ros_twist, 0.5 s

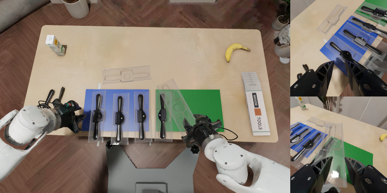R 429 -129 137, 63 28 -72, 48 -88 7, 32. L 432 315 121, 36 -25 -90, -72 -68 -10, 27. Camera 293 32 854, 29 3 -96, 7 -100 -1

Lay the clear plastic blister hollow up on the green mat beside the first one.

right_twist: {linear: {x: -0.036, y: -0.029, z: -0.076}, angular: {x: 0.13, y: -0.10, z: -0.61}}
right_gripper: {position: 0.029}
left_twist: {linear: {x: 0.008, y: 0.111, z: -0.025}, angular: {x: -0.02, y: 0.06, z: 0.30}}
left_gripper: {position: 0.028}
